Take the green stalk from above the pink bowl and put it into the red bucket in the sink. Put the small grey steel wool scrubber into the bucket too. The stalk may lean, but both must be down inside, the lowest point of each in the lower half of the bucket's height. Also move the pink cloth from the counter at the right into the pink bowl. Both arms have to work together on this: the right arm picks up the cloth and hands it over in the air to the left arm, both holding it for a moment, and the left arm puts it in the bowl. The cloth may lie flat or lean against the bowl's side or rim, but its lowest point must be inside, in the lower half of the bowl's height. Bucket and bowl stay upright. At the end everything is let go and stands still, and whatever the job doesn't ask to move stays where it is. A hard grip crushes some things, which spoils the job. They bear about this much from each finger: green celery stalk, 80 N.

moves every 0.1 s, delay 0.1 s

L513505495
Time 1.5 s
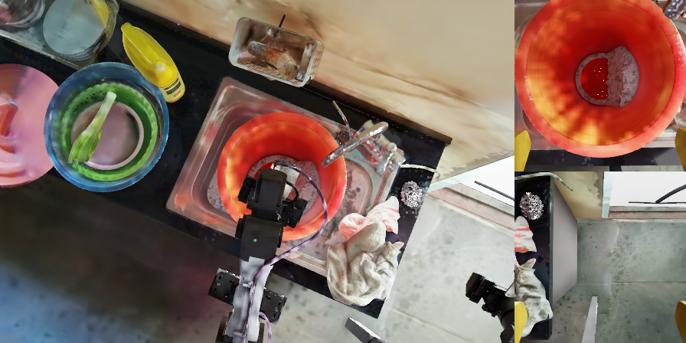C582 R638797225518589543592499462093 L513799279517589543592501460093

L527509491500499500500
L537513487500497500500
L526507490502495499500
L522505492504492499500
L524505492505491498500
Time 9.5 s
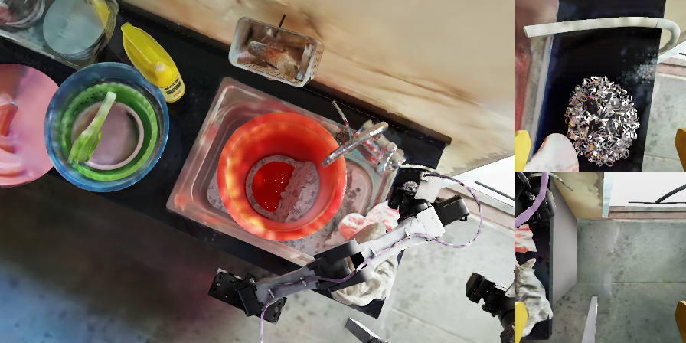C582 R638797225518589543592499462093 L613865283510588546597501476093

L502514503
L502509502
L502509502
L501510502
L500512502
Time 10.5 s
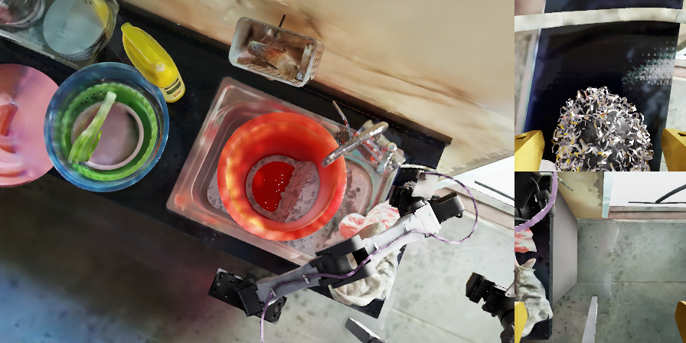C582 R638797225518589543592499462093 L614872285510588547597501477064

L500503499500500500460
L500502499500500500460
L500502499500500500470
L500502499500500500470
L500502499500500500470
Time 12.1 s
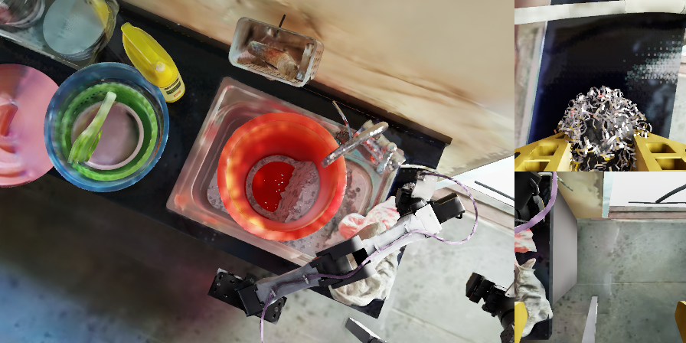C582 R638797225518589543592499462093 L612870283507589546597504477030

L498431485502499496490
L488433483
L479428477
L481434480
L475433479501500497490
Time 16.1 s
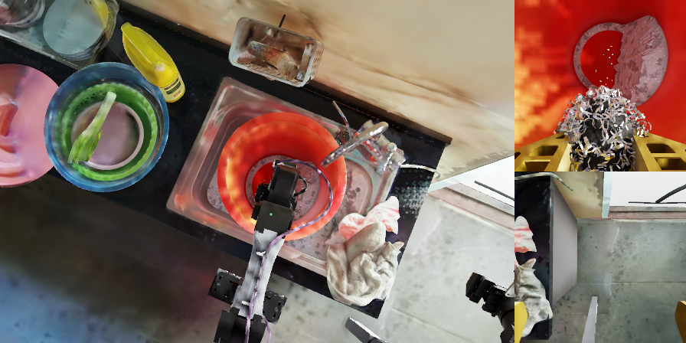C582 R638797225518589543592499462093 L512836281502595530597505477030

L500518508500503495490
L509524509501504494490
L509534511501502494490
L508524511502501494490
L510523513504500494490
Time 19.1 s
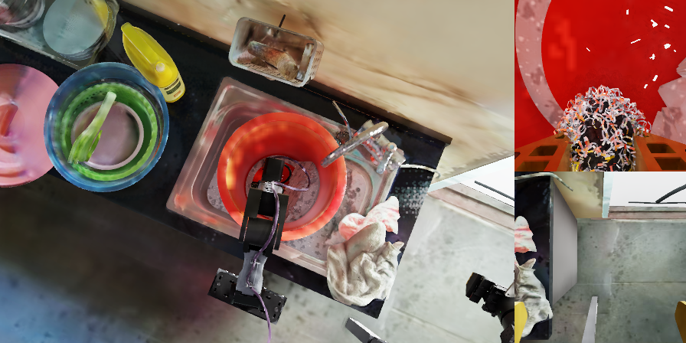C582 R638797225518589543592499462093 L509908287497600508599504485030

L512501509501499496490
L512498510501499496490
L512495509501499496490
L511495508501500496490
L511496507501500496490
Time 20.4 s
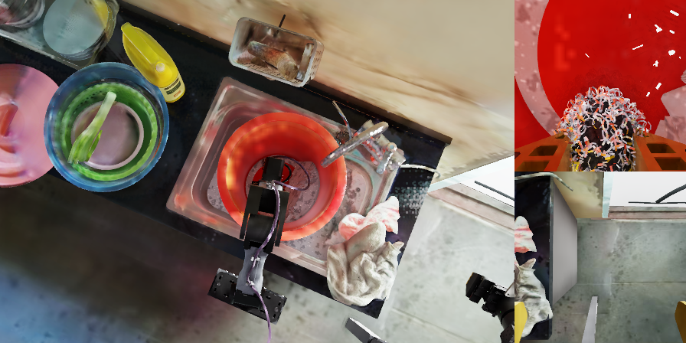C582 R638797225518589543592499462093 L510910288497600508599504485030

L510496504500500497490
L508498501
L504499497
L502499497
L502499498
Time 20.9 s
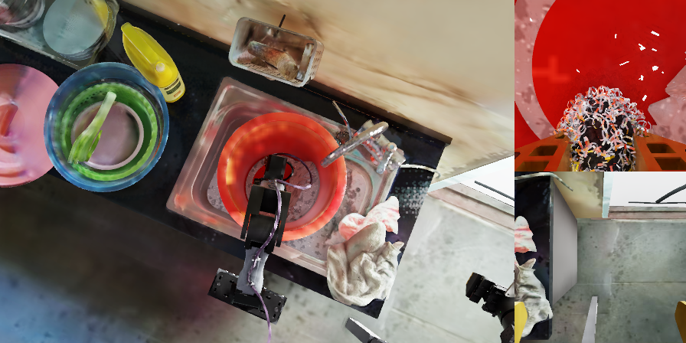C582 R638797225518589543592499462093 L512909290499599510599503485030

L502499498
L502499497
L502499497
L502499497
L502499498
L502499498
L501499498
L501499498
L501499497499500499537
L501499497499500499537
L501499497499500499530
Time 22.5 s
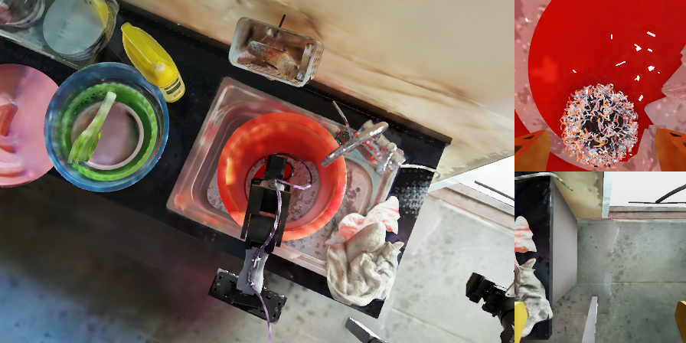C582 R638797225518589543592499462093 L512909290500600510599501485066

L501469498
L501455498
L502457501
L502456499501501500500
L503457495500502500500
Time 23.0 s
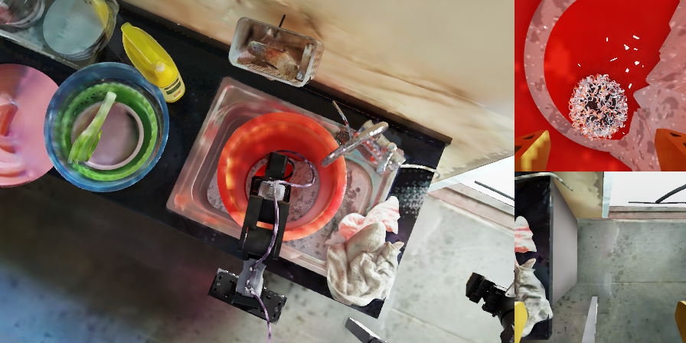C582 R638797225518589543592499462093 L513899290501599511599501485066

L504451495500503500500
L503457498
L503456499501503500500
L502455497
L502449496501503500500
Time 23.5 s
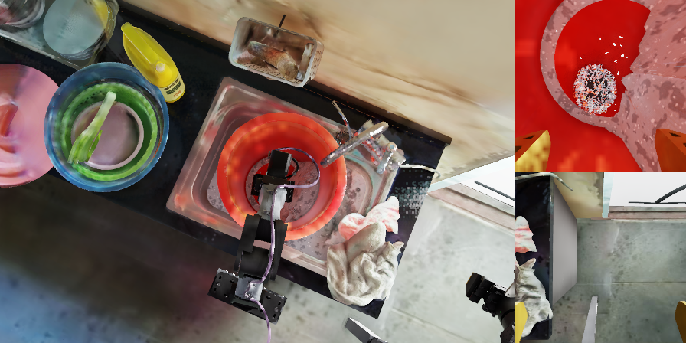C582 R638797225518589543592499462093 L514885290501599512599501484066

L502456498502503500500
R497505505501495501500 L499456496502503500500
R493510511501491502500 L496456494501504501500
R490514516502486502500 L494449494501504500500
R491512515502487502500 L495456497502503500500
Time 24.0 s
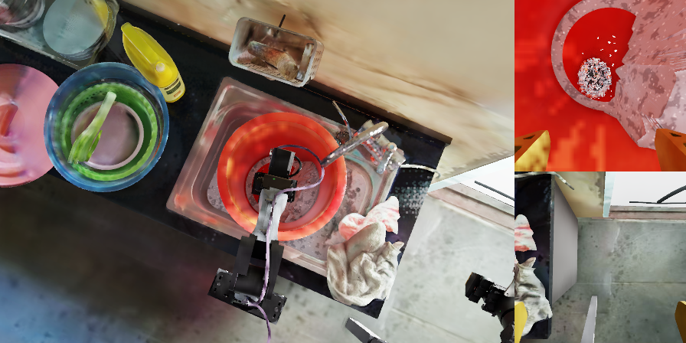C582 R638798226517589543593499464093 L515871289502599514598501482066

R489512518504485502500 L492455495502503500500
R488513521504483502500 L488456492501503500500
R486516523504481503500 L484450492501503500500
R488512520504484503500 L485457495503502500500
R488512521504484503500 L483457495503502500500
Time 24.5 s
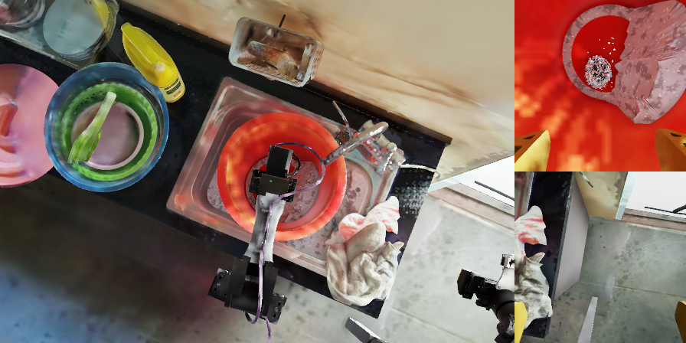C582 R635803230508589546598502479093 L513855289503599517598500480066

R487514521505483503500 L480458493502503500500
R485517523505481504500 L477452495502503500500
R487514519504484503500 L481459496503503500500
R487513521504484503500 L478462497503504503500
R486513521504483503500 L472466497502504506500
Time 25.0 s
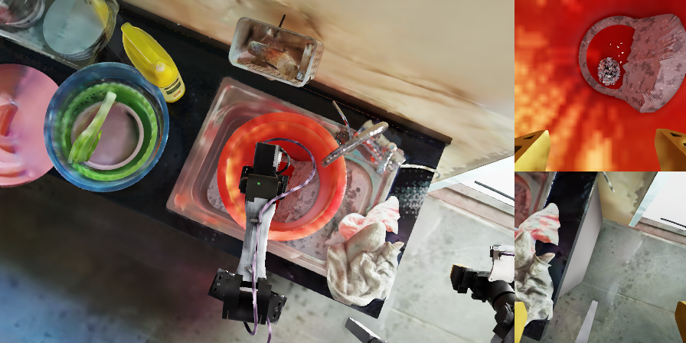C582 R632808235498588548600505495093 L507842290503598520598501479066

R484516522504481504500 L464462501503504509500
R487514518504484504500 L469468502503503509500
R486514518504484504500 L465473503502504511500
R485514519504483504500 L460478504501504512500
R483517521504481505500 L452477508501503514500
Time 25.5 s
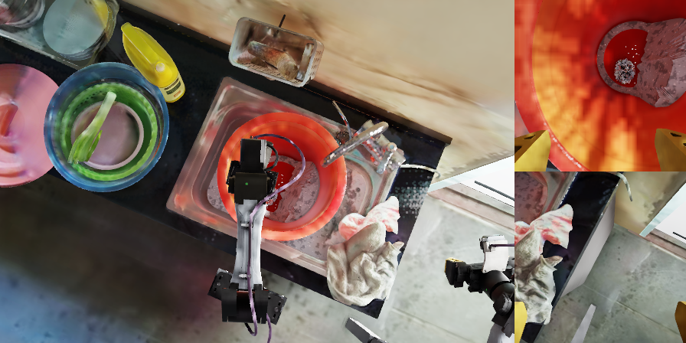C582 R629812241489586549599507511093 L498831292499597523597506476066

R485515517504484504500 L459483507501503513500
R484515516504484504500 L460485507500504513500
R483514517504483504500 L458484507500504514500
R482516520504481505500 L451480511501503515500
R484515516503484505500 L459483508501503513500
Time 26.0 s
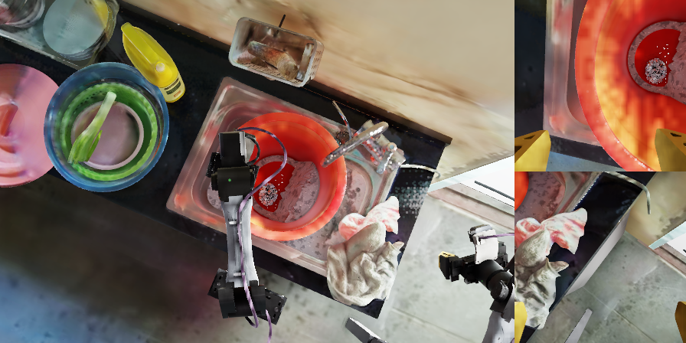C582 R626817247479585548596508527093 L484825297490596526595517475066

R484514515504484505500 L459483507500503514500
R482512516505483505500 L458482508500503514500
R480515518504481506500 L451480511501503515500
R483514515503484506500 L458483508500502513500
R483512515504484505500 L458485508500502514500
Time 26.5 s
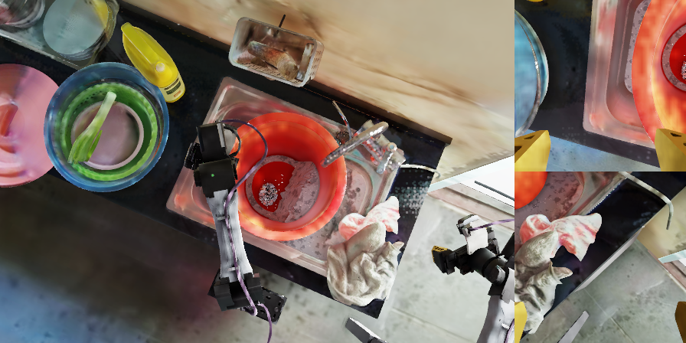C582 R623823252468584545589511543093 L471820301479594529592529473066

R483509516506483505500 L456487510499503514500
R481509519506481505500 L449486512500502515500
R484507517505484505500 L455488509500501513500
R485505517506484505500 L455489511500501513500
R484505517506483505500 L453489515501502514500
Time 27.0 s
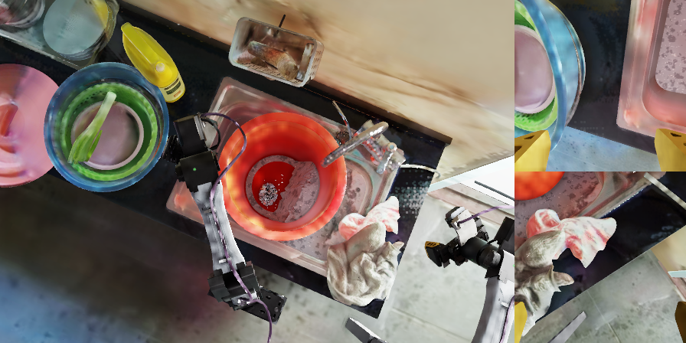C582 R619830257459582539581513558093 L458817305471591528588537471066

R482507519506482506500 L446489518501501515500
R483506514505484506500 L454491515501500513500
R482507511504484507500 L453490516502500514500
R482507511504484507500 L451489517502501514500
R480509513504482507500 L444489520502501515500
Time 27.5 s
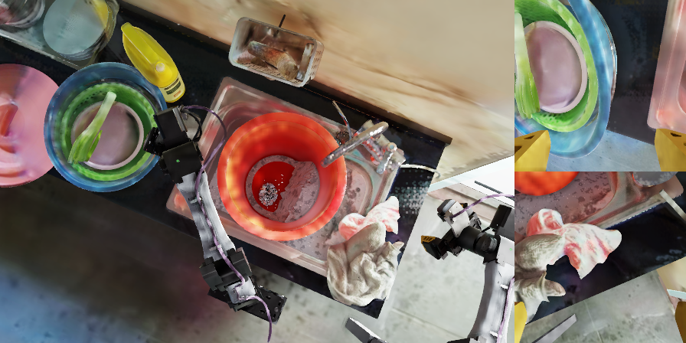C582 R617834262451580535570511571093 L445817309464589527584544468066

R481509508503485507500 L451490516502500514500
R480510505502485508500 L451491515502500514500
R480510503501484508500 L450490516502500515500
R479512505501482508500 L443487520502500516500
R479510501500485508500 L450489515502499514500
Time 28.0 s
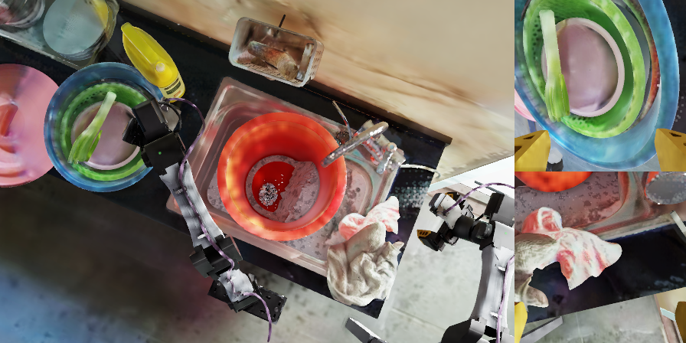C582 R614839268445578530556508582093 L430818315456586527579551467066

R478511498499485509500 L451494514501499514500
R478512497499484509500 L452499513501499514500
R478515499499482510500 L445501517501499516500
R479512496498485509500 L452499513502499514500
R479512494497485510500 L456506512502499512500
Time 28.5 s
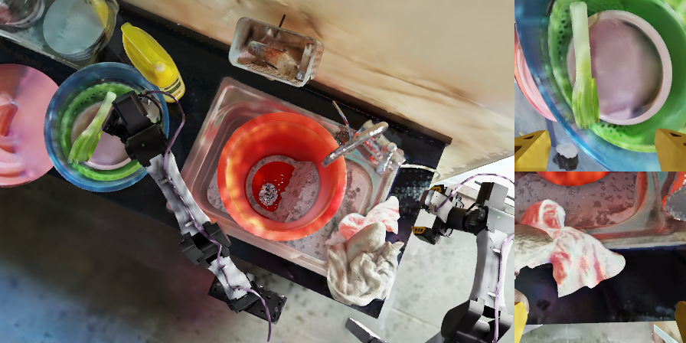C582 R611846271439576522540506591093 L416821320449582526574557465066

R478511493497485510500 L459511511503499510500
R478513494498484510500 L459517513503498509500
R478513491496486510500 L463519511502498508500
R479511490496488509500 L468522509502498507500
R481507491496489509500 L472517508502499507500
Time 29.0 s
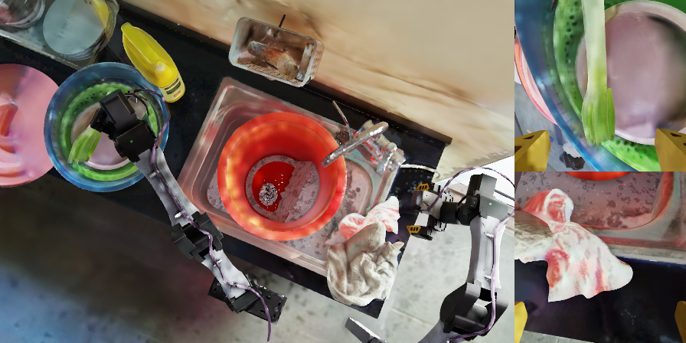C582 R608853273435575513524505597093 L407829324446580527572561465066

R482505492496490509500 L474515507502499506500
R483505492495491509500 L475515506502498506500
R483504489494493509500 L477515504502498505500
R483503488493494509500 L479513503502498505500
R483501489493495509500 L479511503501498505500
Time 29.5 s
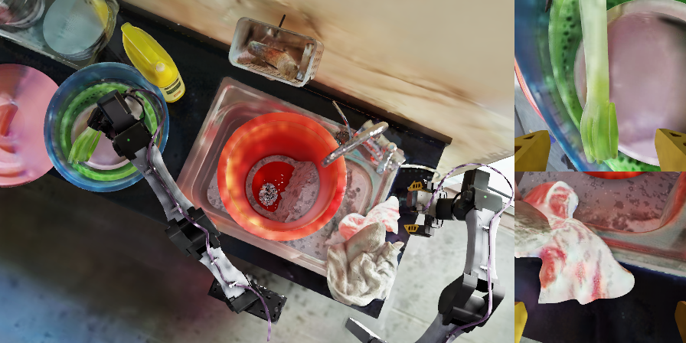C582 R606856274433574508514503599093 L403834326444578527571562466066

R484501490493495509500 L480511502501498504500
R484502489493495509500 L480512502501499504500
R484502489493496509500 L480510502501499504500
R485501488493497509500 L481506501502498505500
R485499489493498509500 L483505501501498504500
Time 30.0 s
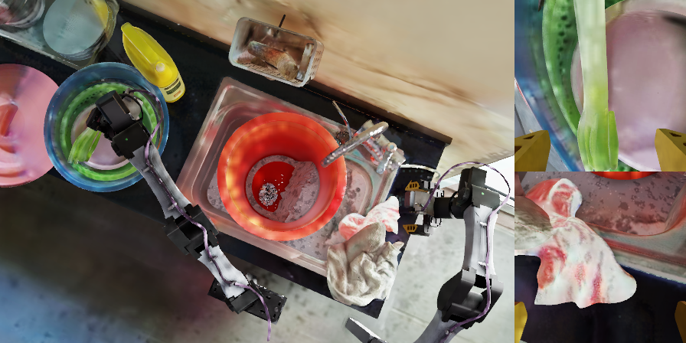C582 R605858274433574505509502600093 L401838327444578527570562466066

R486498489492498508500 L485505500501498504500
R486498489492499508500 L485504500501499504500
R486498488492499508500 L485502500501499504500
R486498488492499508500 L486502500501499504500
R487498488492499508500 L486502499501498504500
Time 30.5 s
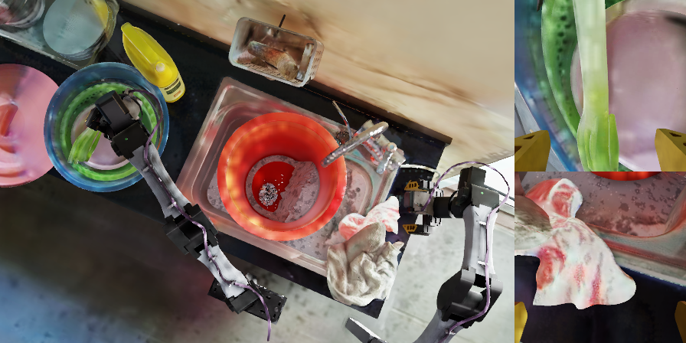C582 R605858274432574505508501600093 L401838327444578527570562466066

R487499488492499508500 L486502499501498504500
R487498488492499508500 L486502499501498504500
R487498488492499508500 L486502499501498504500
R487498488492499508500 L486502500501499504500
R487498488492499508500 L487503499501499503500
R487499488491499508500 L490504499
R487498488491499508500 L494504499
R488498488492499507500 L495504500
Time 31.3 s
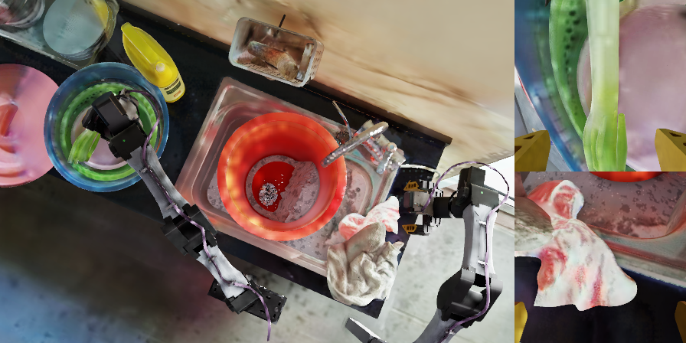C582 R605858274432573504508502600093 L398838327442577528569564467066

R489497489493500507500 L496503500
R489497490494500507500 L496503500
R490497490494500506500 L496503500
R490497490493500506500 L496503500
R490498490493500506500 L496503500
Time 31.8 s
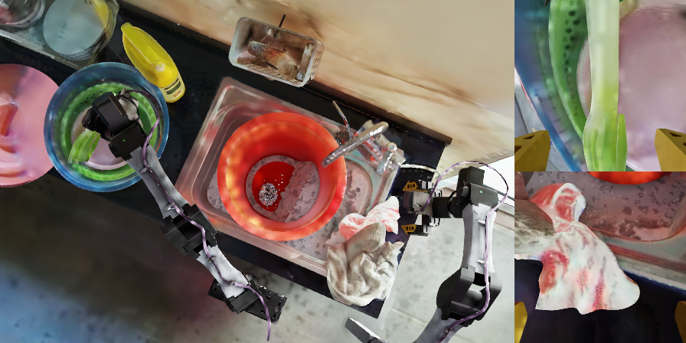C582 R604858274431572503508503600093 L398838327442577528569564467066

R491498490493500506500 L496503499
R490497490493500506500 L497502499
R491498490493500506500 L497501498
R491498490493500506500 L497501498
R490498490493500506500 L497501498
R491498490493500506500 L497501498
R482507488490497506500 L492511502499502501500
R475515486488495506500 L488519505499504501500
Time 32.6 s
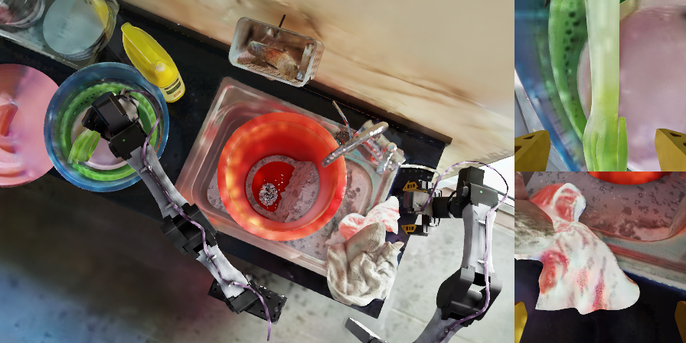C582 R604859274431572503508503600093 L398839328442576529569565467066

R472518486487494506500 L486523506499505501500
R475518485487495505500 L487522506500504500500
R482515487489496504500 L490516507501504500500
R487511488490498504500 L493509509502503500500
R490510489491498504500 L494505509503503500500
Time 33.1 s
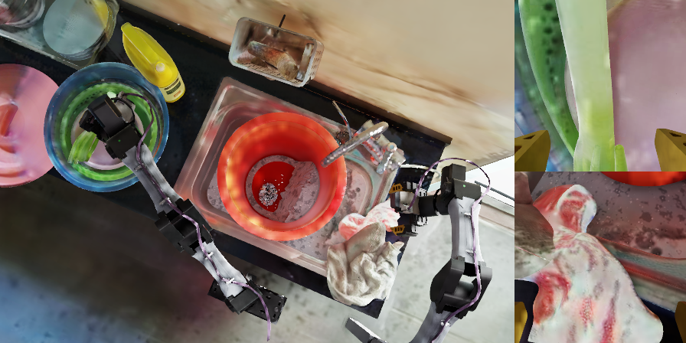C582 R597866272429571494501510599093 L393848328442577528567564463066

R491509489492499503500 L495503509503502500500
R492508490493499503500 L493499509503502500500
R493508490494499503500 L492497509504502501500
R494511490494499503500 L491495509504501501500
R494513490494500503500 L492495508504501501500
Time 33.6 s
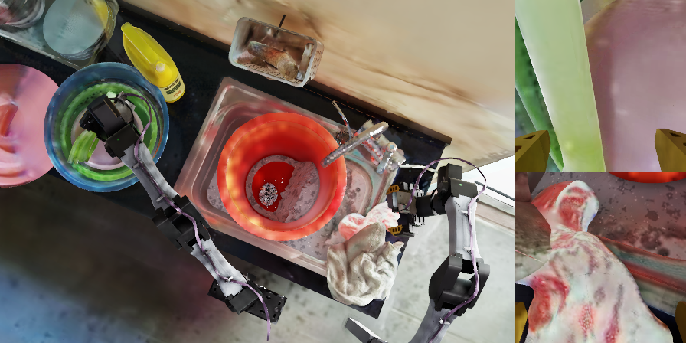C582 R596868272429570492500512599093 L392853329443577528567563462066

R494512490494500503460 L494493508504501501460
R494510490494500503460 L496492507504501501460
R494509492495500503460 L497490507504502501463
R495511494496499501460 L498491506503502500482
R495513493496498500460 L498491506503502500489
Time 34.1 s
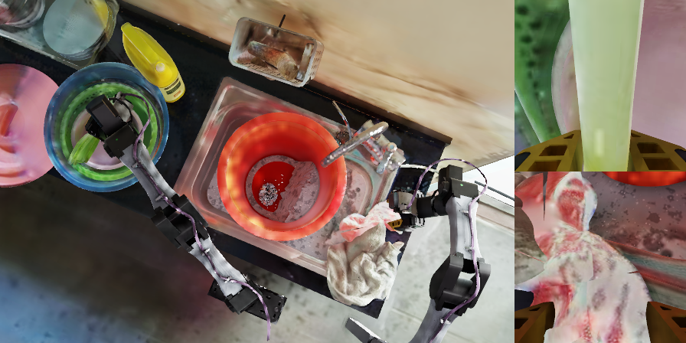C582 R596866272426566492502514599044 L390853330443577528567564462021

R495524490495496497468 L498491506503501500489
R497527490495495495482 L499491505503501500489
R498527489494496495487 L499491505503501500490
R499527488494496495488 L499491505503501500490
R499526488494496496488 L499491505503501500490
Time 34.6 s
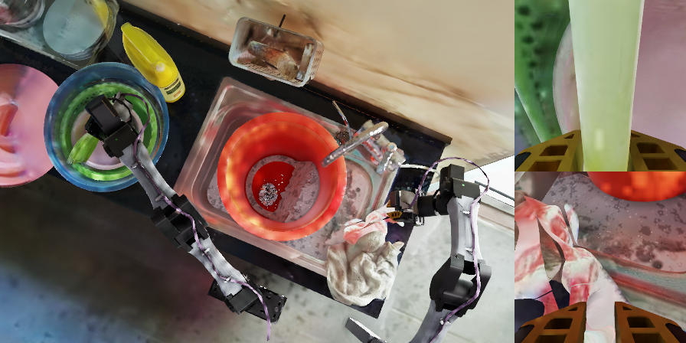C582 R595864273424565494503512599013 L390853330442577528567564462021

R499526488493496496490 L499491505503501500490
R499526488494496496490 L499491505503501500490
R499526488494496496490 L499491505503501500490
R499526488493496496490 L500492505
R499526488493496496490 L500494503
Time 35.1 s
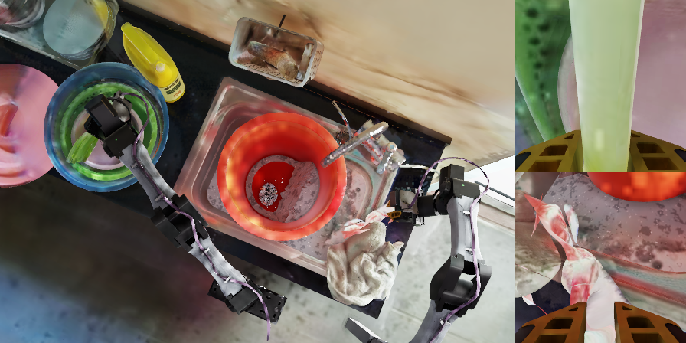C582 R595864273424565494503512599013 L390852331442576530566565463021

R499526488493496496490 L501497500
R499526488493496496490
R499526488493496496490 L501501498
R499526488493496496490 L501501498
R499526488493496496490 L501501498
R499526488493496496490 L501501498
R499526488493496496490 L501501498
R499526488493496496490 L501501498
R499526488493496496490 L501501498
R499526488493496496490 L501501498
R499526488493496496490 L501501498
R499526488493496496490 L501501498
R499526488493496496490 L501501498
R499526488493496496490 L501501498
R499526488493496496490 L501501498
R499526488493496496490 L501501498
R499526488493496496490 L501501498
R499526488493496496490 L501501498
R499526488493496496490 L501501498
R499526488493496496490 L501501498
R499526488493496496490 L500501498
R503521491494497496490 L505488493
R506515494495498496490 L510474488
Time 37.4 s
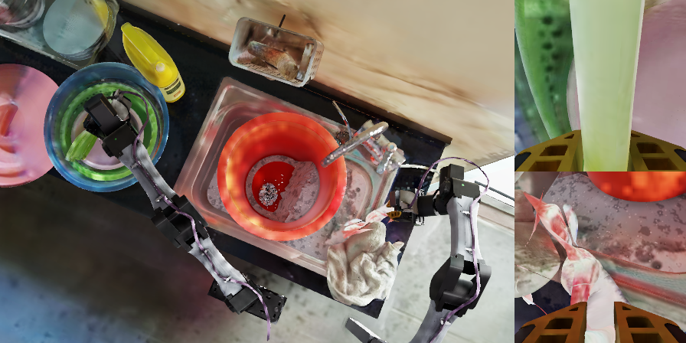C582 R595864273424565494503512599012 L390851332443576531566565463021

R508512496496498496490 L512465485
R513497495497502496490 L516443481
R516483493497506495490 L518424480504500503490
R515485492497505496490 L514433485504500503490
R515467486497510496490 L517434483504500503490
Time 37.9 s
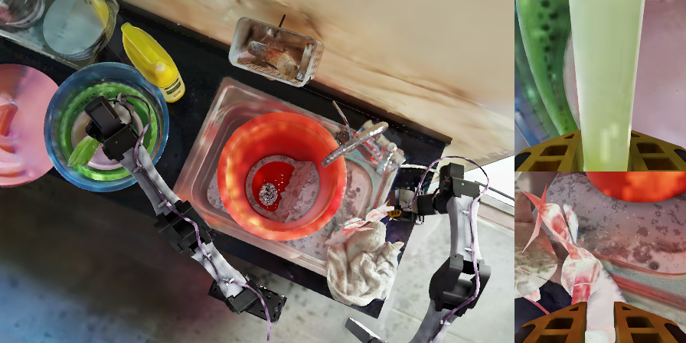C582 R595864273425566495503511599012 L394843326444578529568563461021

R511450480498514497490 L520439480
R500436471497513499490 L530439476501500500490
R492430468497511500490 L538434473502499500490
R488441468495508502490 L546443475503499497490
R486455465491507503490 L552458479502498493490
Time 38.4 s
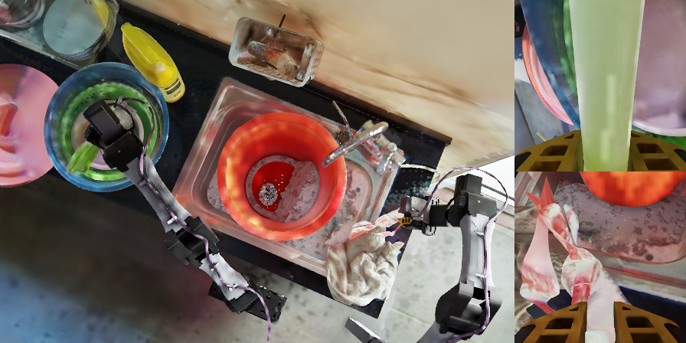C582 R598847267429570505514507599012 L400825319444578530568563463021

R485464463488506505490 L555475482501498490490
R487472467488505505490 L544488486500498491490
R490477474490504505490 L544492485500498490490
R491482480491504504490 L546489485501498490490
R492486482492503504490 L553485484502498490490
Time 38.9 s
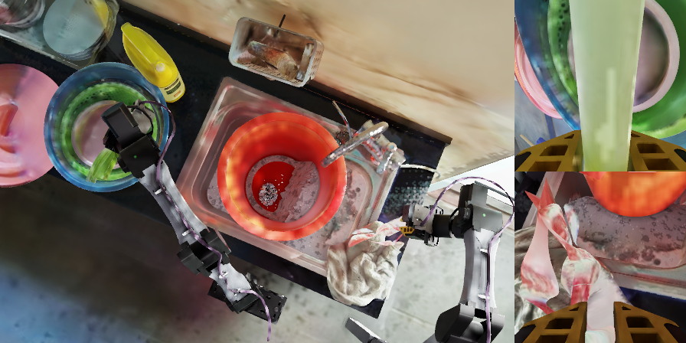C582 R596839262429570506518510598012 L415820314452583527575555464021

R492487483493503504490 L546482487503499492490
R492487483493503504490 L547482486504499492490
R492486483493503504490 L547485485503498491490
R493485484494502504490 L552489482502498489490
R493485484494502504490 L545488487502499491490
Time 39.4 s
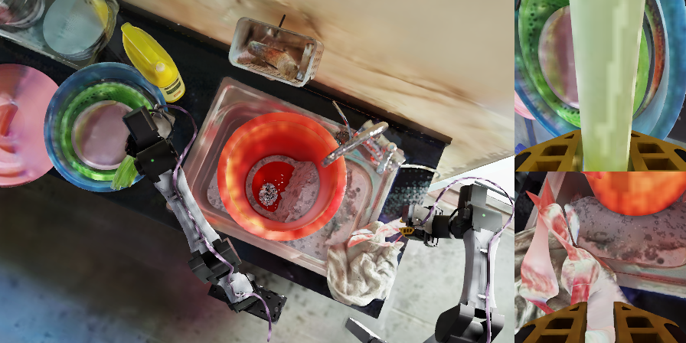C582 R596839261429570505519512597012 L431818310460588526581547466021

R493485484494502504490 L546489486502498490490
R493485484495502504490 L547490485502497490490
R493485485495502504490 L553493482502497489490
R493485485495502504490 L546492484502498490490
R493485485495502504490 L545492486502498491490
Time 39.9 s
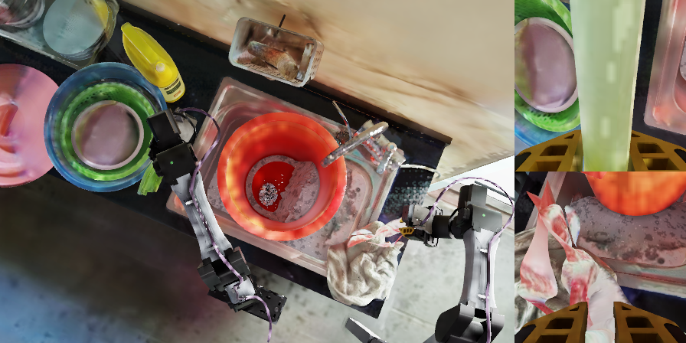C582 R596839261429570505519512597012 L447818307470592526587538468021

R493485485495502504490 L546495488502497491490
R493485485495502504490 L552499486501497490490
R493486486495502504490 L545498488501498491490
R494490490496502503490 L543497488501497491490
R496496494496501503490 L544499489501496491490
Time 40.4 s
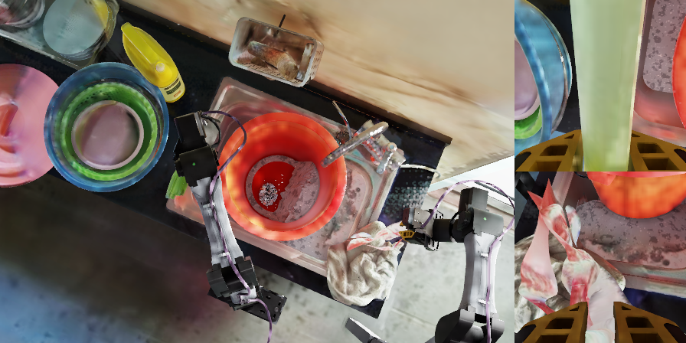C582 R595836258428569505520514597012 L462820305478594525591529470021

R497499497497501502490 L549502488501495490490
R498500498497501502490 L543500490501497491490
R498500499498501502490 L542499490502496491490
R498500499498501502490 L542500490502495491490
R498500499 L548502489501495490490
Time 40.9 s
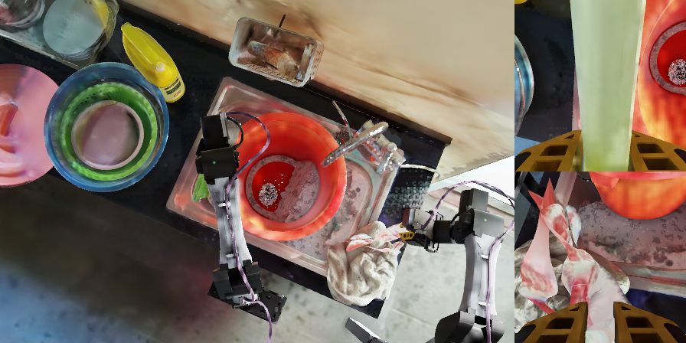C582 R595835257428569504520515597012 L477823304486596523594520473021

R498500499 L542499491502497491490
R498500499 L541500493502496491490
R498500499 L540502493503496491490
R498500499 L545505494503495490490
R498501499 L539502496504497491490
